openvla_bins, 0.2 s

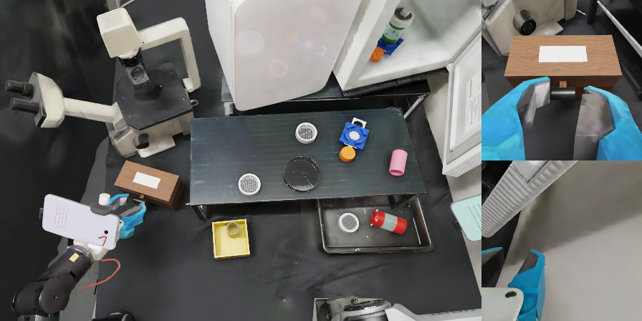R 544 53 644, 39 -50 77, 70 -39 -60, 35. L -281 110 811, 23 -44 87, 95 28 -12, 34. Camera 910, 0 -40 -92

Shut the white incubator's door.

135 119 132 127 129 128 72 128 128 128 128 128 128 72
